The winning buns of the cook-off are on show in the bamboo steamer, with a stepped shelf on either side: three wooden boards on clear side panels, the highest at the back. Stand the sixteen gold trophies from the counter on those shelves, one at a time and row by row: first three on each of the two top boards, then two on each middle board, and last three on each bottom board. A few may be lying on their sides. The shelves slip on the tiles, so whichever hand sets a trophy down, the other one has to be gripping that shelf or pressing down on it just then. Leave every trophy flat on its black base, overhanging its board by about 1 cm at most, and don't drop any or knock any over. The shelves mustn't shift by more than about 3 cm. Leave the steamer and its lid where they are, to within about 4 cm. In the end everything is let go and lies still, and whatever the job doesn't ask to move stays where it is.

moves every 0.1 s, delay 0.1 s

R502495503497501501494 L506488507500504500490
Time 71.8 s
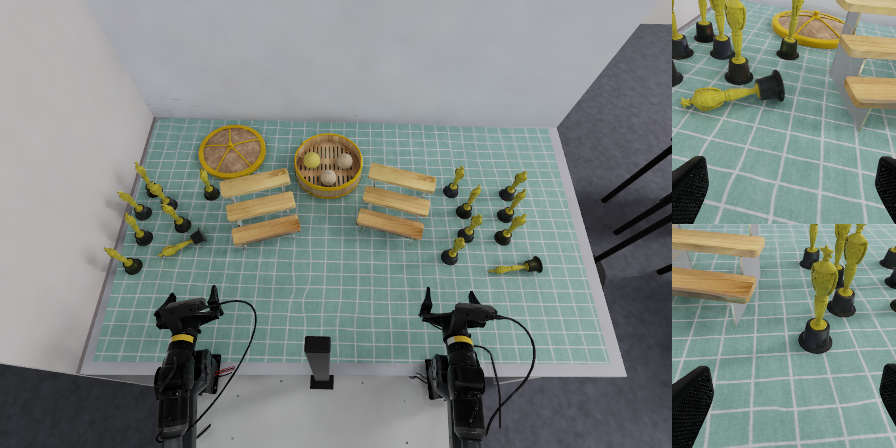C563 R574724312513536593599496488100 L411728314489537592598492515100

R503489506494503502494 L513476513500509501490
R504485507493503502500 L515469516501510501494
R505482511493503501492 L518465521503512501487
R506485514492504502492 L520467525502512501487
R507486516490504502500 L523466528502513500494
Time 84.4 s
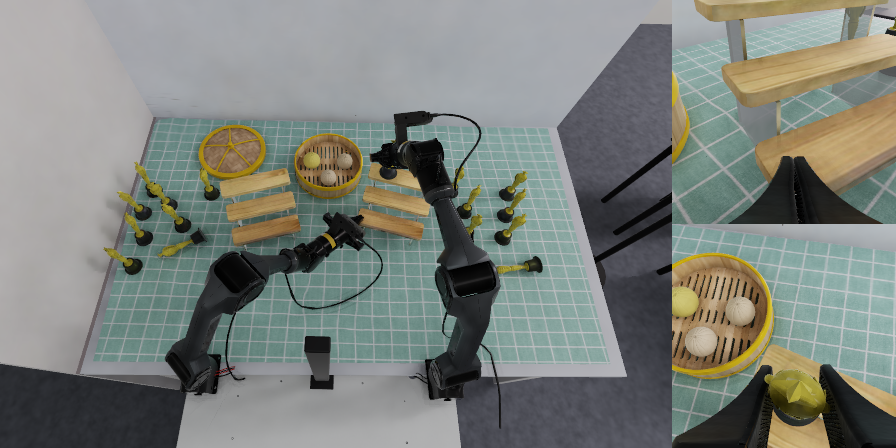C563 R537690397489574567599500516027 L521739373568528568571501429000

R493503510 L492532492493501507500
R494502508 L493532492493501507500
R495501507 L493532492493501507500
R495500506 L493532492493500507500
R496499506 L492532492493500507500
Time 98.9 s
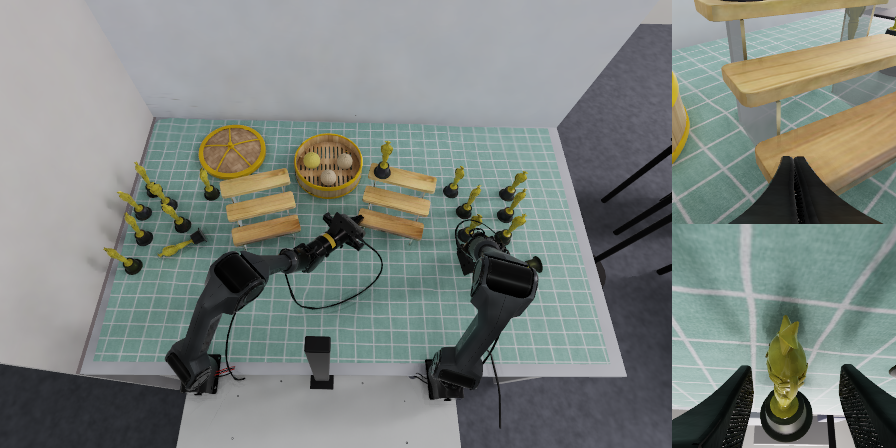C563 R627750338561579508487500599048 L521739373568528568571501429000

R500505495499501501488 L493532492493501507500
R500504495499501500488 L493532492493500507500
R500503495499501500488 L492532492493500507500
R499502496499501500488 L493532492493501507500
R499502495499501500488 L493532492493501507500
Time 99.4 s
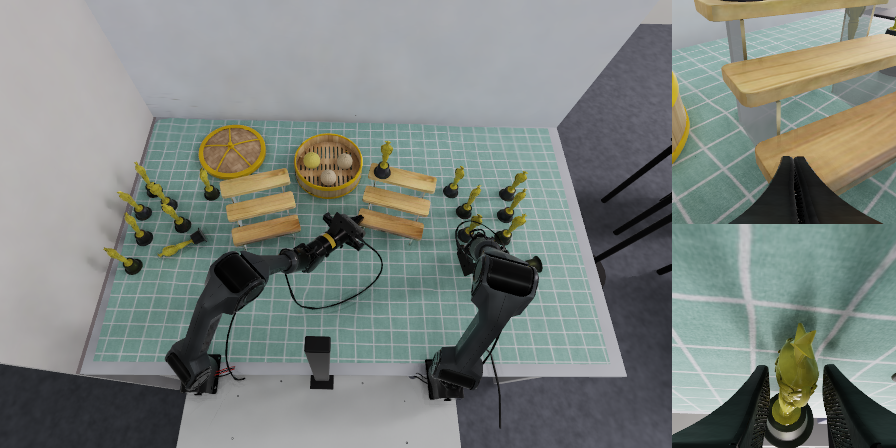C563 R627751338561579508487500599029 L521739373568528568571501429000

R499502495499501500488 L493532492493501507500
R499502495499501500494 L493532492493500507500
R499502495498501500494 L492532492493500507500
R499502495498500500494 L493532492493501507500
R499502496499500500504 L493532492493501507500
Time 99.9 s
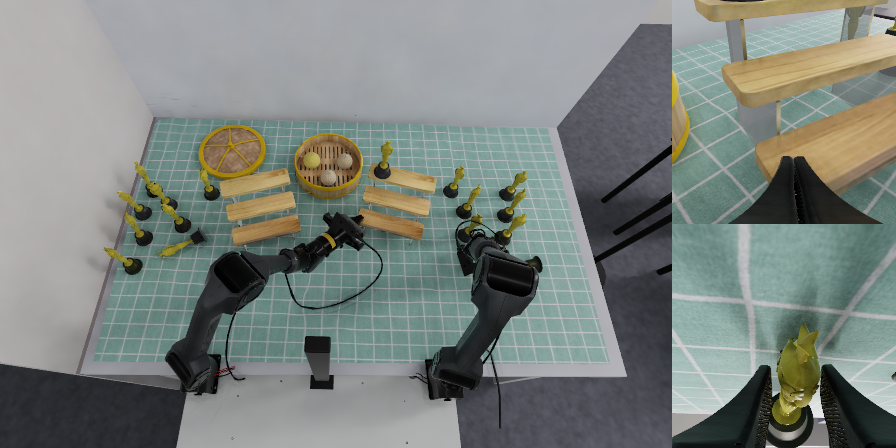C563 R627751338561579508487500599029 L521739373568528568571501429000

R499502496 L493532492493501507500
R499502496 L493532492493500507500
R499487496 L492534492493500507500
R500472496499501500500 L492537492493501507500
R501465496 L492538491493501507500
R496459496503505500500 L492537491493501507500
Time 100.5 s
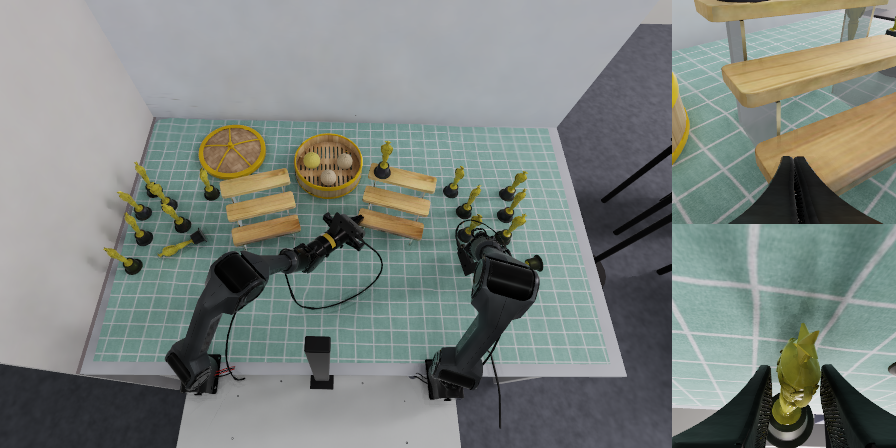C563 R627745338561579508486501599029 L521738373568527568571501429000

R489457497507507501500 L491538491492500508500
R484456497509508502500 L491538491492500508500
R476458499513510504500 L491538491492500508500
R471462499517511506500 L492538491492501508500
R467466498519512507500 L492537491492501508500
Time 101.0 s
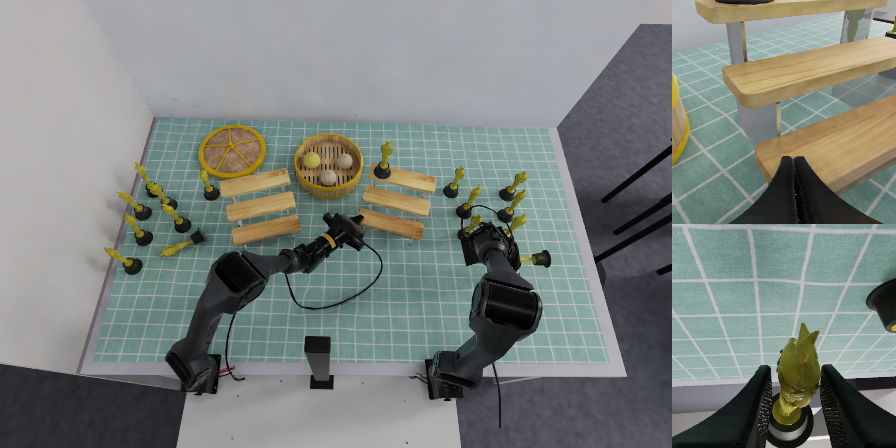C563 R621730337560579513496487599029 L521738373568526568571501429000

R466469497520514508500 L492538491492501508500
R465473495520514510500 L491538491492500508500
R465475494519514512500 L491538491492500508500
R465478496519513513500 L492537491492501508500
R466479498518513514500 L492538491492501508500
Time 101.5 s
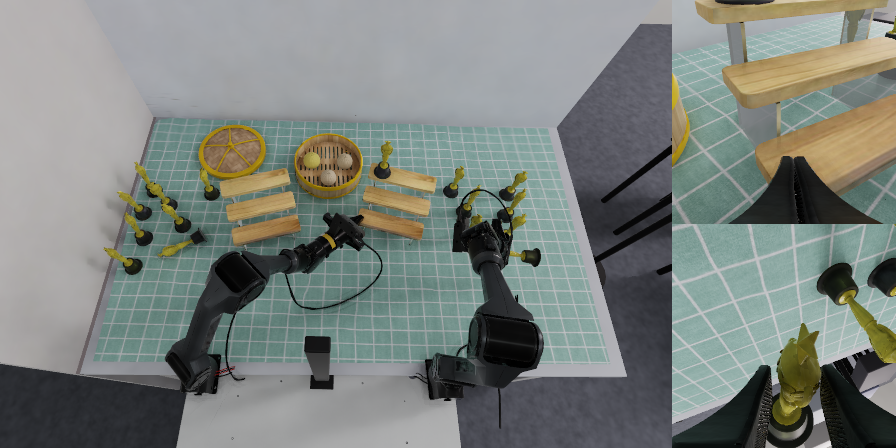C563 R608719338554580526516460590029 L521738373568526568571501429000

R467480502518512515500 L492538491492501508500
R467481505518512516500 L491538491492500508500
R467480511518512516500 L491538491491500508500
R467479515518511517500 L492538491492501508500
R467478519518511518500 L492538491492501508500
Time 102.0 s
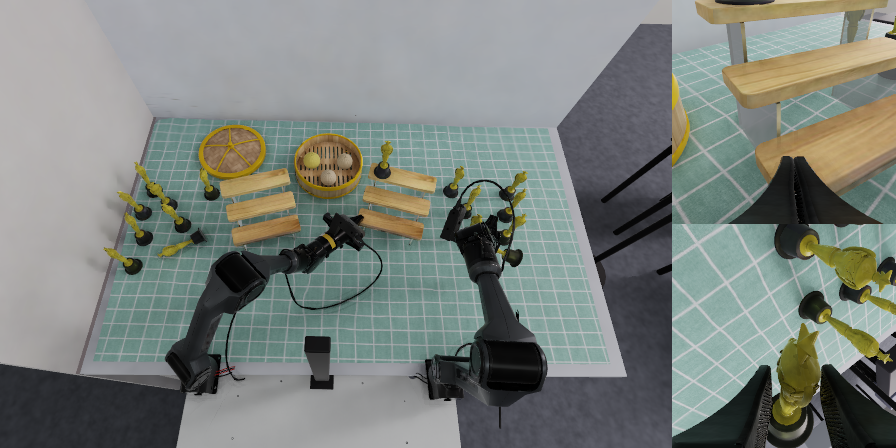C563 R596712341544582537538445575029 L521738373568526568571501429000

R468478522517511519500 L492538491492501508500
R468478526517511519500 L491538491491500508500
R468478530517510520500 L491537491491500508500
R467480533516509520500 L491538491491500508500
R467481536516509520500 L492538491492501509500
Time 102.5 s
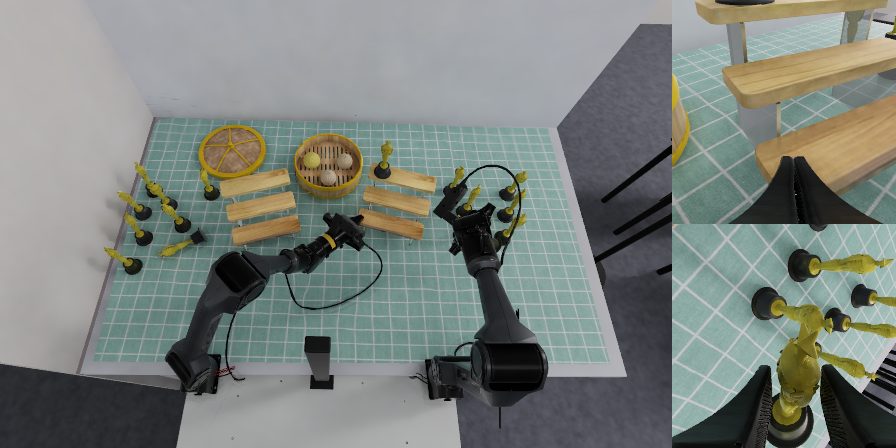C563 R585705353531581550563443552029 L521738374568526568571501429000

R475485526511506515500 L492538491492501509500
R475484526511506515500 L492538491491501508500
R472482528512506517500 L492538491491501508500
R477484523510505514500 L491538491491500508500
R474482525511505516500 L491537491492500508500
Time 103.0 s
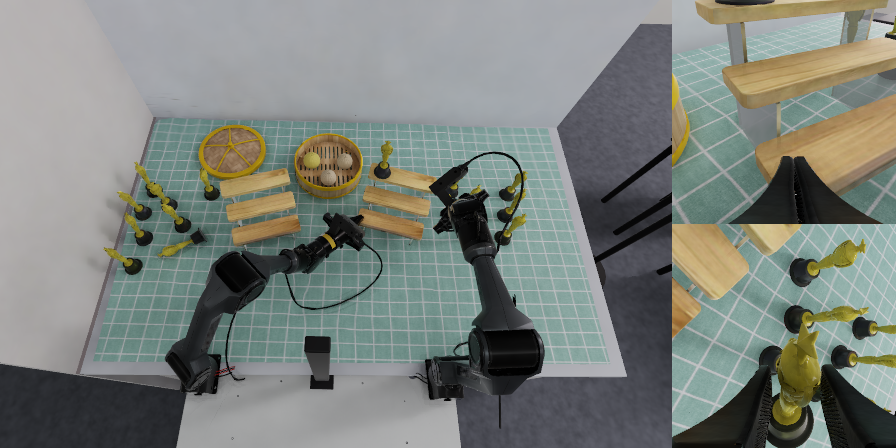C563 R578700362523578558577449539029 L521738374568526568571501429000

R471479528512506518500 L491538491491500508500
R476482523510504515500 L492538491492501509500
R474480524510505516500 L492538491492501509500
R471478526511505518500 L492538491492501508500
R476481521509504515500 L492538491491501508500
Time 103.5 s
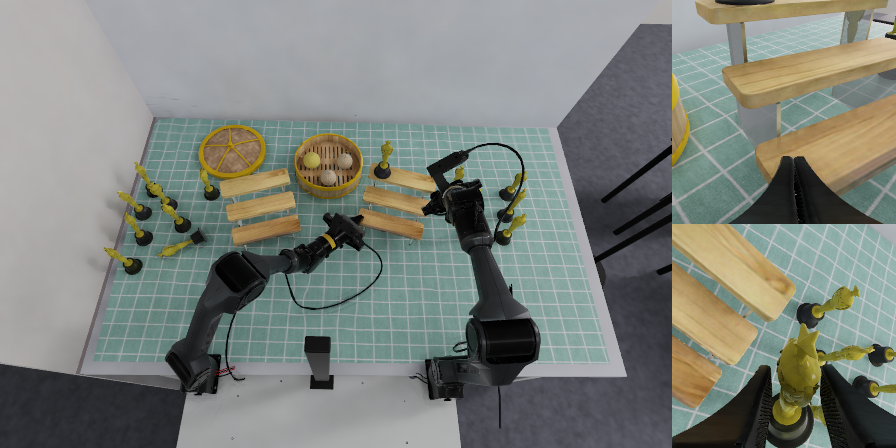C563 R570696371515575565588460526029 L521738374568526568571501429000

R474478522510504517500 L491538491491500508500
R471476524511505519500 L491538491491500508500
R466471529512507523500 L491538491491500508500
R463469530512507525500 L492538491492501509500
R473476521509504518500 L492538491492501509500
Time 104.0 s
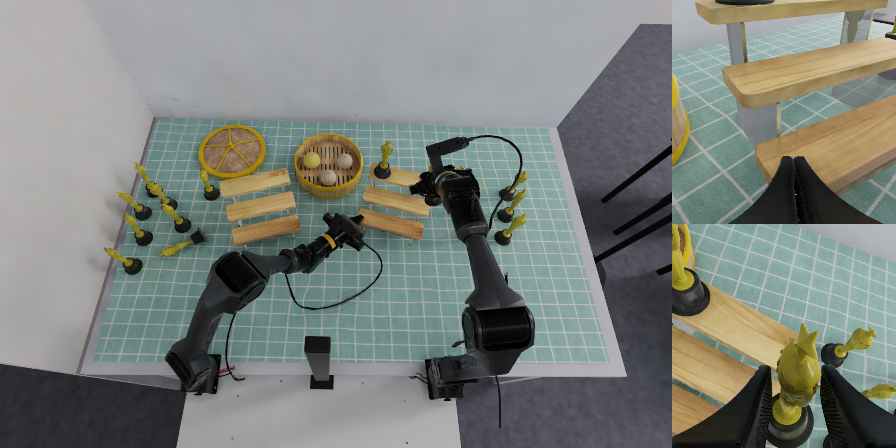C563 R560688382503568573598482512029 L521738374568526568571501429000

R477481523508503516500 L492538491491501508500
R479484525507503514500 L492538491491500508500
R479485527507503514500 L491538491491500508500
R482486520506502512500 L491538491492500508500
R487490517505501508500 L492538491492501508500
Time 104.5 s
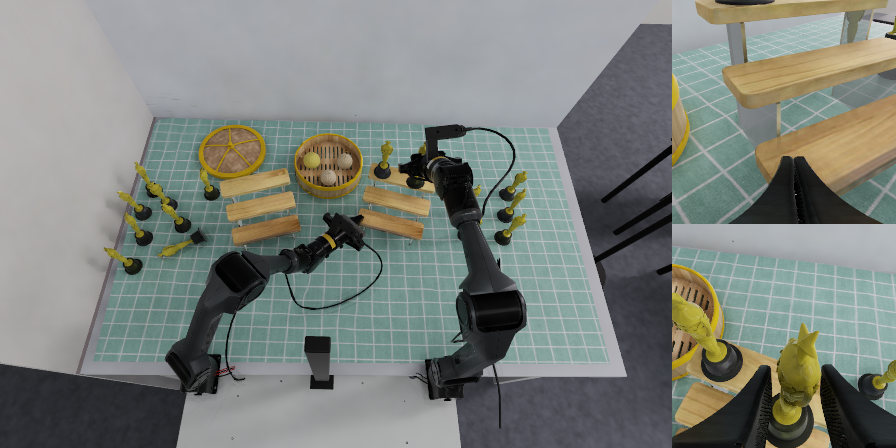C563 R555686390498564577600495506029 L521738374568526568571501429000

R490493516504500505500 L492538491492501509500
R492494515504500504500 L492538491491501509500
R493494514504500504500 L491538491491500508500
R493493512504500504500 L491537491492500508500
R492492511504500503500 L492537491492500508500
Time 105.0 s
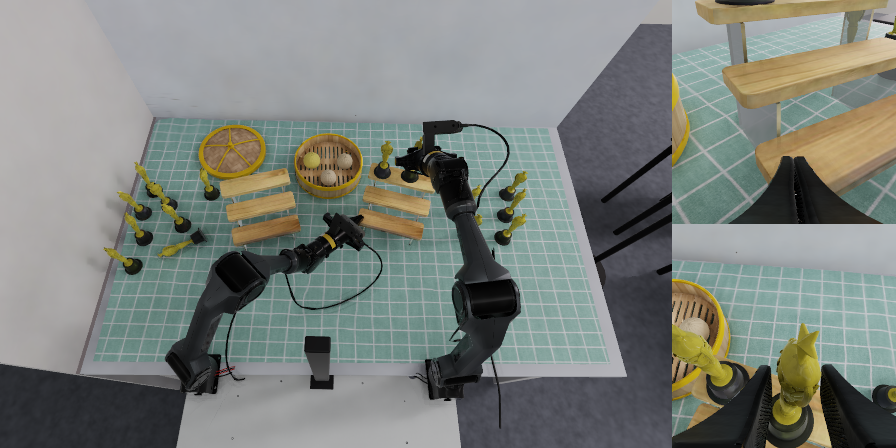C563 R554688395497563577600497506029 L521738374568526568571501429000

R492492511504499503500 L492538491491501509500
R493492511504499503500 L492538491491501508500
R493491508504499503500 L492538491492501508500
R494490506504499502500 L492536491492500508500
R494488504504499502500 L491538491491500508500
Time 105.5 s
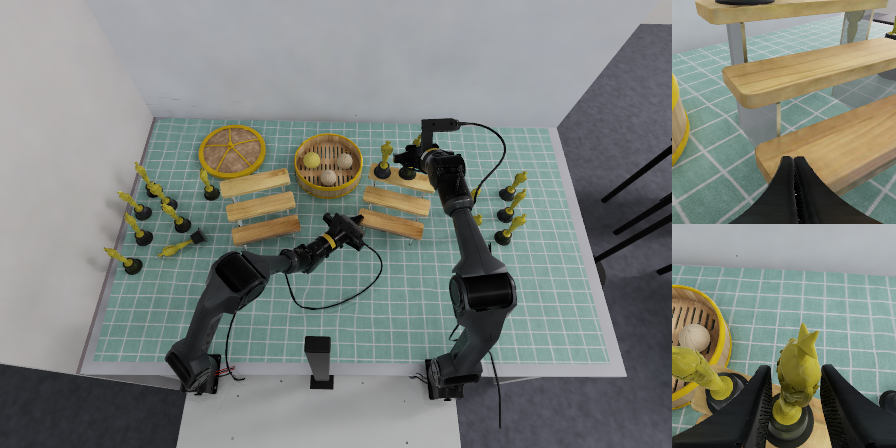C563 R554690398497563577600499505029 L521738374568526568571501429000

R495488503504499502500 L491538491491501509500
R494488503504499502500 L492538491491501509500
R495489503504499502500 L492538491492501508500
R495488503504499502500 L492537491492500508500
R495489502504499502500 L492537491492500508500
R495489502503499502500 L491538491491501509500
R495489502503499502500 L492538491491501508500
R495489502503499502500 L492538491491501508500
R495490502503499502500 L491537491492500508500
R495490502503499502500 L491537491492500508500
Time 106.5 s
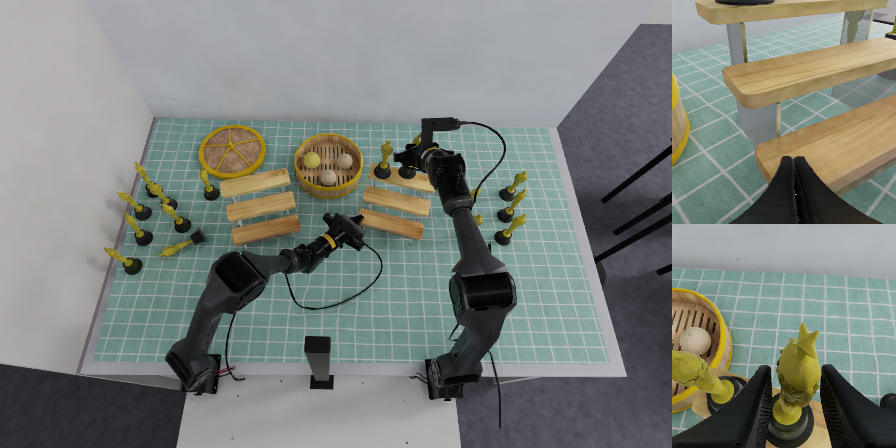C563 R554689398497563578600500505029 L521738374568526568571501429000

R495490502503499502500 L491537491491500508500
R495490502503499502500 L492538491491501509500
R495490502503499502500 L492538491491501509500
R495490502503499501500 L492537491492501508500
R496492501503499501500 L492537491492500508500
R497494501 L492537491492500508500
R497495501 L491538491491501509500
R497495500 L492538491491501508500
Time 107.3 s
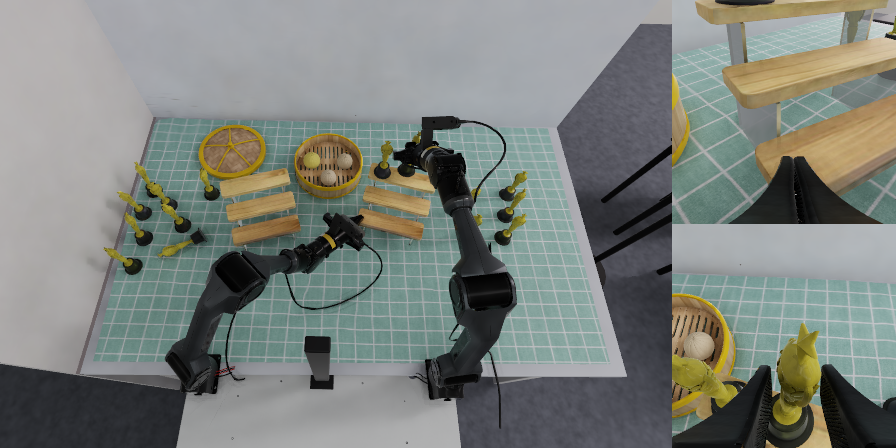C563 R553688399496561579600500505029 L521738374568526568571501429000

R497496500 L492538491492501508500
R498496500 L491537491492500508500
R498496500 L491538491491500508500
R498496500 L491538491491500508500
R498496500 L492538491492501509500
R498499500 L492538491492501509500
R498502501 L492538491491501509500
R498504500 L492538491491501508500
R498506500 L491538491492500508500
R499508500 L491536491492500508500
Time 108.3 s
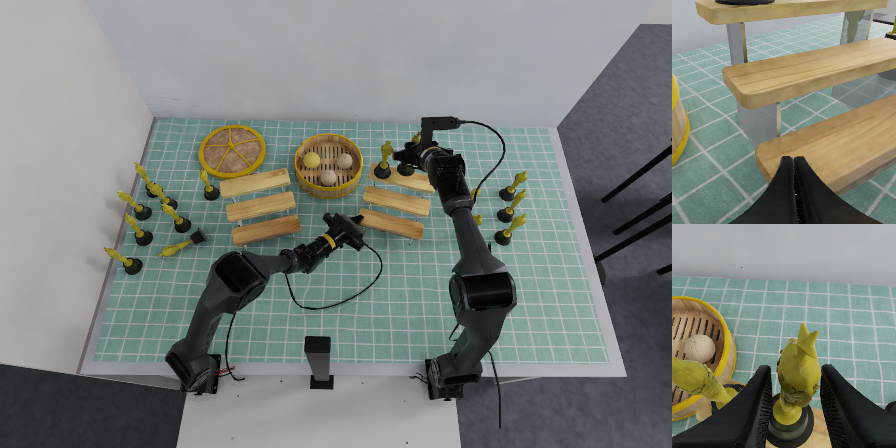C563 R553689399496560580600500505029 L521738374568526568571501429000

R498507500 L491537491492500508500
R498507500 L492538491491501509500
R498508500 L492538491491501509500
R499508500 L492538491491501509500
R499509500 L492536491492500508500
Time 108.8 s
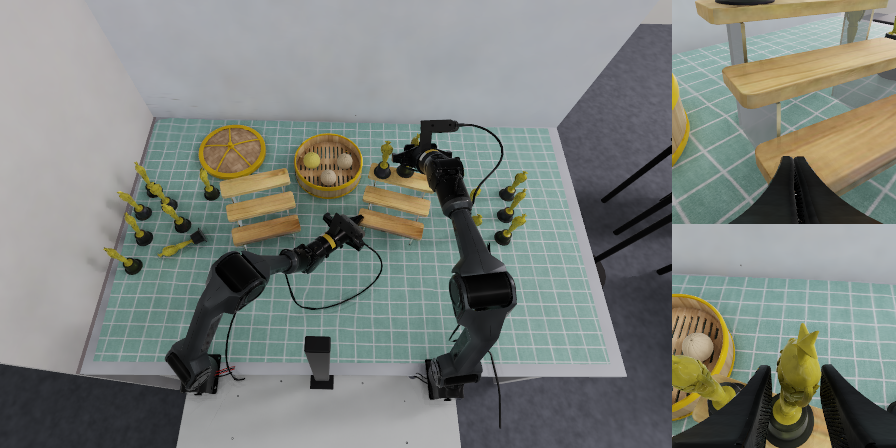C563 R553691399496560580600500505029 L521738374568526568571501429000

R498510500 L492537491492500508500
R498509500 L492537491492501508500
R498509500 L492537491492501508500
R498510501 L492538491491501508500
R498510500 L491538491491500508500
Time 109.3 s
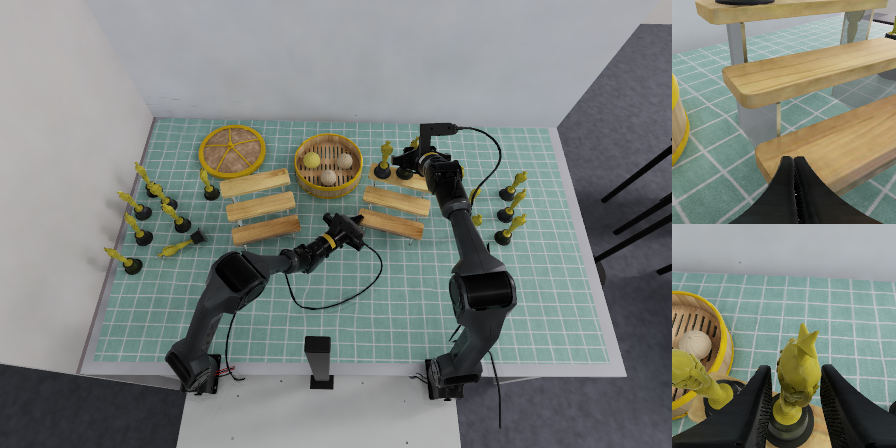C563 R553694399495560580600500505029 L521738374568526568571501429000

R499511500 L491538491491500508500
R499511499 L491538491491500509500
R498510499 L492538491492501509500
R498509499 L492538491492501509500
R499508499 L492537491492501508500
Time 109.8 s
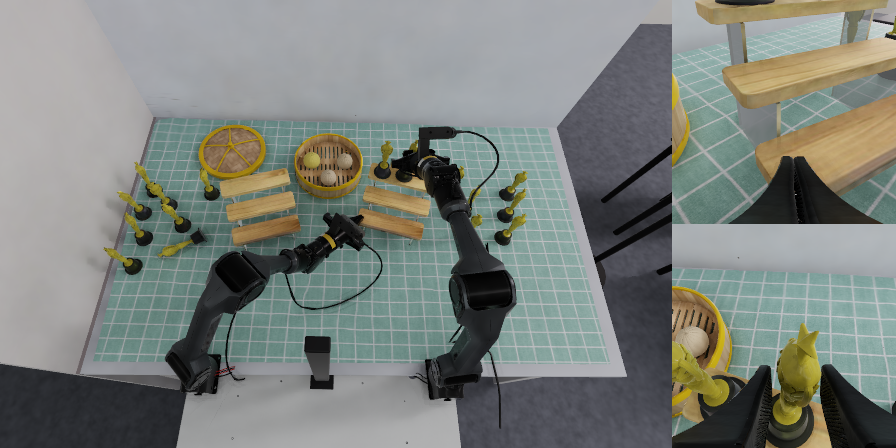C563 R553696399496560580600500505029 L521738374568526568571501429000

R500500500 L492537491492501508500
R500500500 L492537491491500508500
L491538491491500508500
L491538491491501509500
R500503499 L492537491492501509500
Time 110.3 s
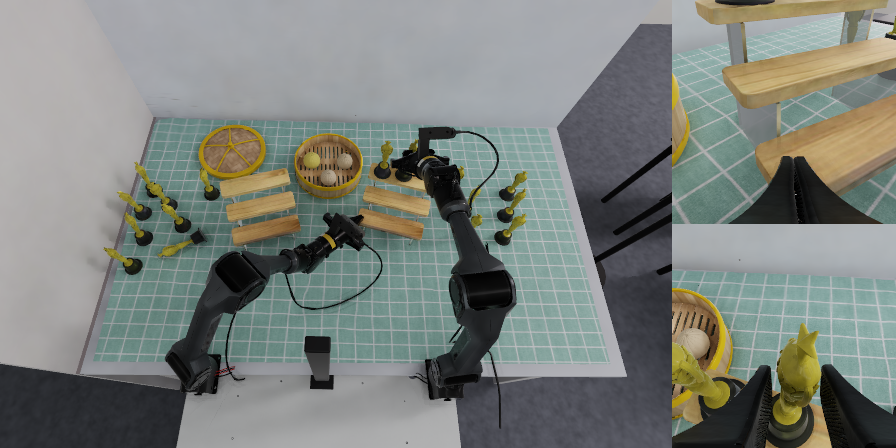C563 R553696400495559581600500506029 L521738374568526568571501429000

R501502499 L492538491492500508500
R500502499500500500517 L492537491492500508500
R500502499500500500517 L492537491492501508500
R501502499500500500510 L492538491491501508500
R501502499 L492538491491501508500
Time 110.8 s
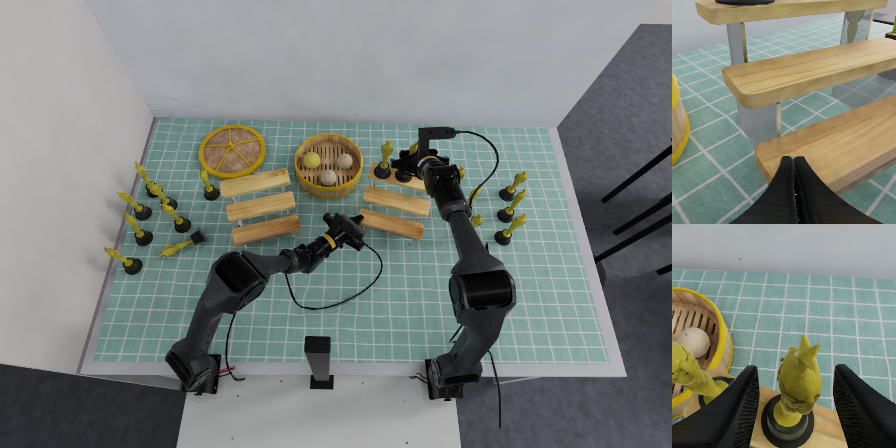C563 R553696399495559580600500506045 L521738374568526568571501429000

R501502499 L491538491491500508500
L491538491491500508500
R502495486 L491538491491500508500
R503488473 L492538491492501509500
R503487475 L492538491492501509500
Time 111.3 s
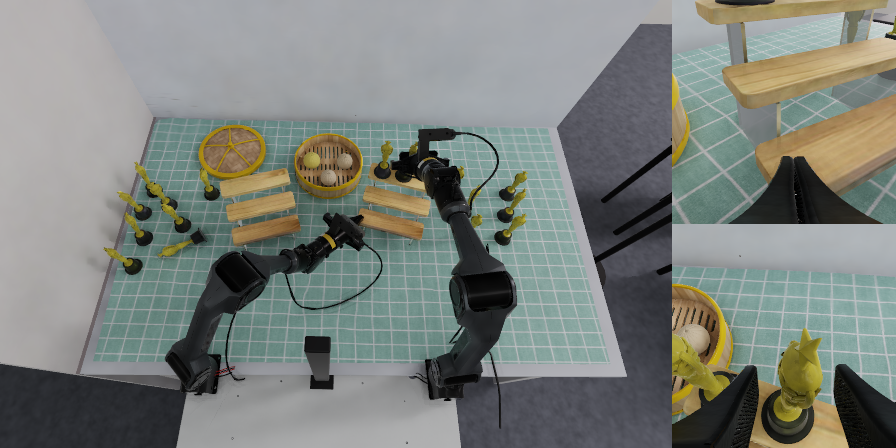C563 R553695395495559580600500506045 L521738374568526568571501429000

R510490473500502500506 L492538491491501509500
R517498468498504500506 L491538491491500509500
R518502470497504500500 L491537491492500508500
R525508474497506500505 L492536491492501508500
R531514477496507499505 L492537491492501508500
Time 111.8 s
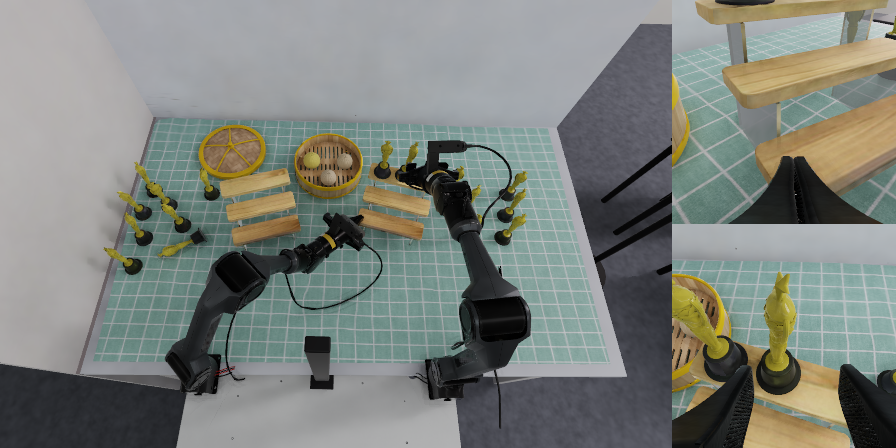C563 R559694384498561579600501501054 L521738374568526568571501429000

R535520478496509500500 L492538491491501509500
R526513485498506500500 L491538491491500508500
R525512485499506500505 L491538491491500508500
R527513482498507499505 L492537491492500508500
R531516478498508499500 L492538491492501509500
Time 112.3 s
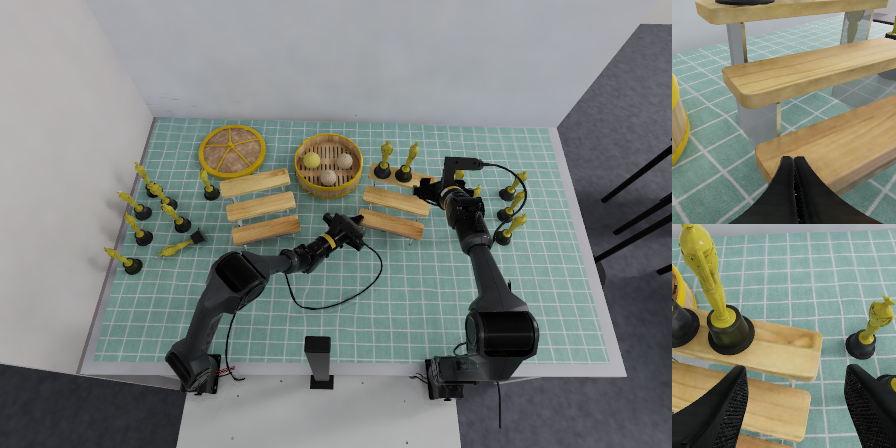C563 R570701376506565576600501491059 L521738374568526568571501429000

R523512483498506500500 L492538491492501509500
R524512483498507500500 L492538491491501508500
R527513481498508500500 L492538491491501508500
R531517477497509500500 L491538491491500508500
R524512483498507500500 L491538491491500508500
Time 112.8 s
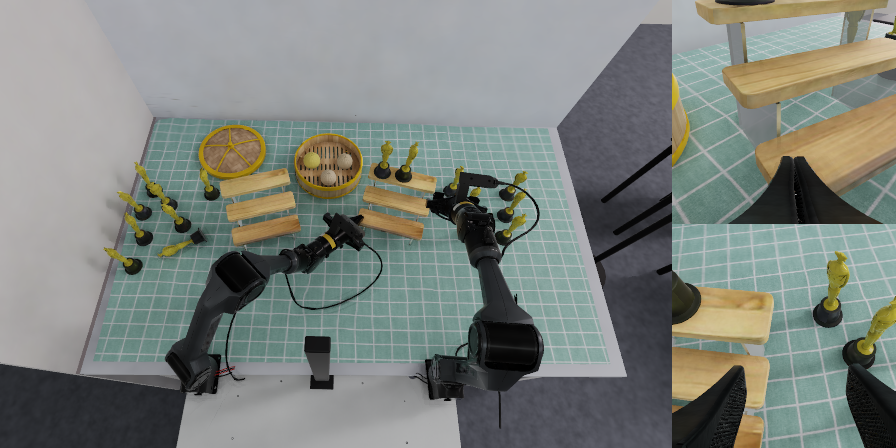C563 R580707368513568572598501482060 L521738374568526568571501429000

R524512483498507500506 L491538491491500508500
R527512482498509500506 L492538491492501509500
R529514481498509500500 L492538491492501509500
R524512483498508500500 L492538491491501509500
R521509486498507500500 L491538491491500509500
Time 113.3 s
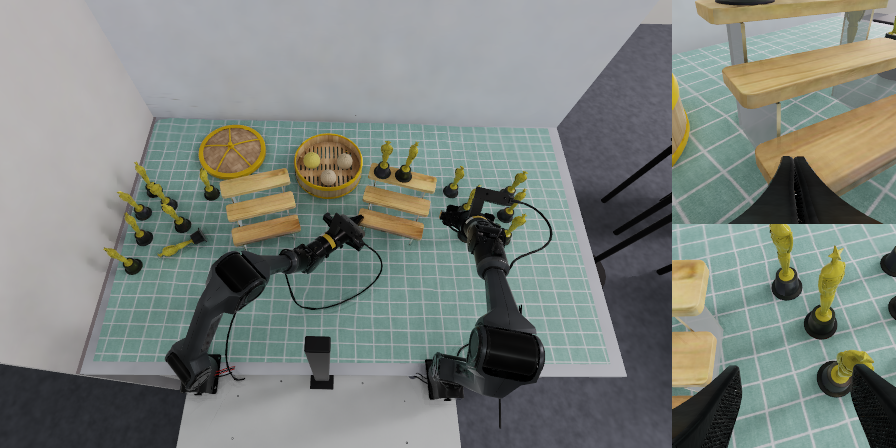C563 R590713361520571568596501471065 L521738374568526568571501429000

R518506489498506500500 L491537491492500508500
R516505490498505500500 L492536491492501508500
R514505491498504500500 L492537491492501508500
R511505491498504500500 L492538491491501509500
R509505492498503500500 L491538491491500508500
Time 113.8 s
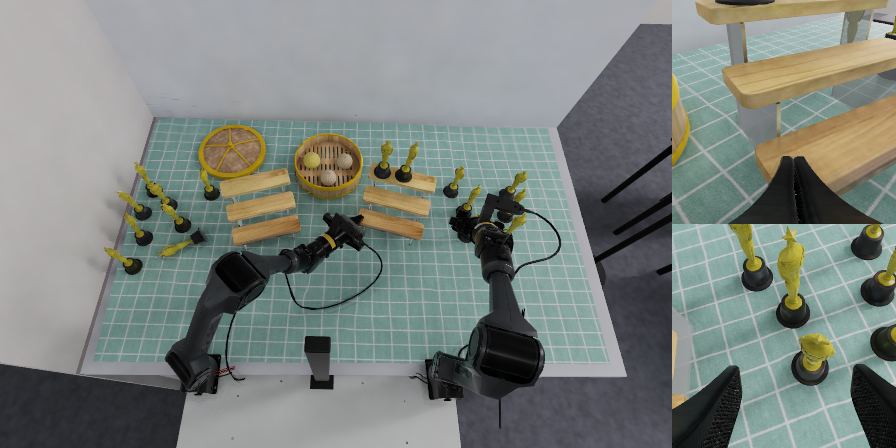C563 R596715357524572565593501464065 L521738374568526568571501429000

R508505492499503500500 L491538491491500508500
R508505492498503500500 L492537491492500508500
R508505492499503500500 L492537491492501509500
R506502495 L492538491492501509500
R504502496 L491538491491500508500
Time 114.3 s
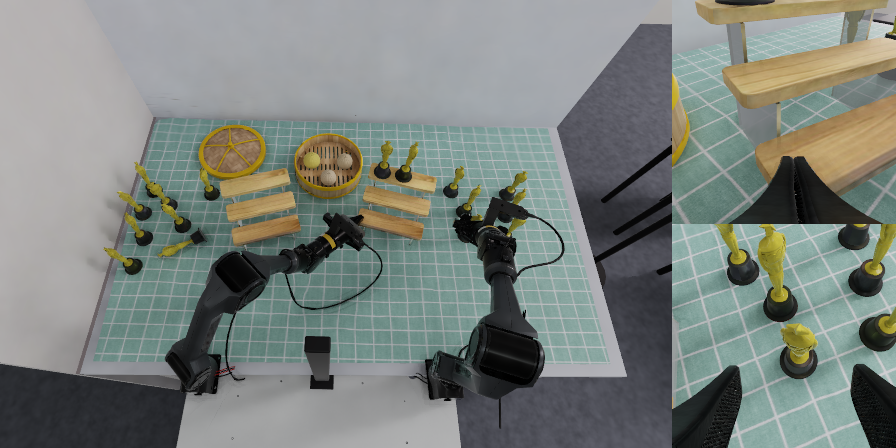C563 R598717355526573563592501461065 L521738374568526568571501429000

R503500498 L492537491492501508500
R502500498 L492537491492501509500
R502500498 L492538491491501509500
R502500498 L491538491491500508500
R502500498 L491537491492500508500
R502500498 L492536491492500508500
R501500498 L492538491492501509500
R501500498 L492538491491501509500
R501500498 L492538491491500508500
R501500498 L492537491492500508500
R501500498 L492536491492501508500
R501500498 L492537491492501508500
R501500498 L492538491491501509500
R501500498 L491538491491500508500
L491538491491500508500
L492537491492500508500
L492538491492501509500
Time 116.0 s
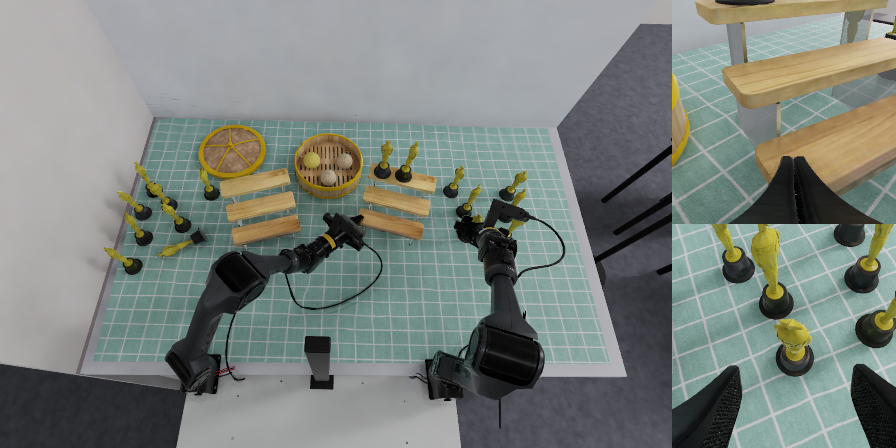C563 R598717355526573563592501461065 L521738374568526568571501429000

L492538491492501509500
L492538491491501508500
L492538491491501508500
R503510510 L491538491491500508500
R506521519 L491538491491500508500
R509529525 L491538491491500508500
